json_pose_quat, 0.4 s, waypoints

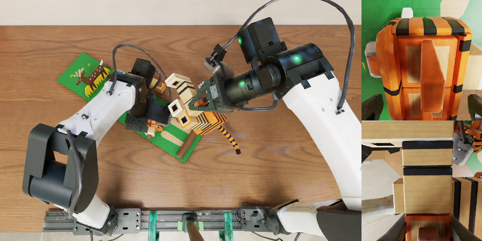R 266 -9 300, -8 77 -63, 22 -61 -76, 31. L 320 152 73, 3 -1 -100, -98 19 -3, 76. Camera 65 33 784, 33 -1 -95, -1 -100 0
{"right": {"position": [0.266, -0.009, 0.300], "rotation": [0.427, -0.897, -0.115, -0.012], "gripper": 0.031}, "left": {"position": [0.320, 0.152, 0.073], "rotation": [0.009, -0.637, 0.771, -0.012], "gripper": 0.076}}

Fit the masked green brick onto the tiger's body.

{"right": {"position": [0.272, -0.009, 0.304], "rotation": [0.427, -0.902, -0.063, 0.011], "gripper": 0.000}, "left": {"rotation": [0.008, -0.638, 0.770, -0.013], "gripper": 0.035}}
